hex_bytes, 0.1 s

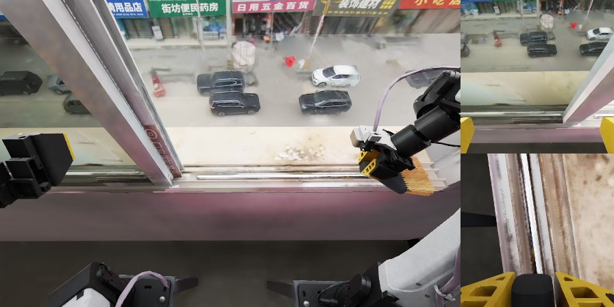R 336 500 235, -43 89 -14, 14 22 97, 27. L -268 232 146, 0 56 83, 100 0 0, 94. Camera 548, -1 88 48, 100 1 0

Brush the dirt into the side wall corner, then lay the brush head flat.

7FA7F8805800800800FFF800800800800800800000
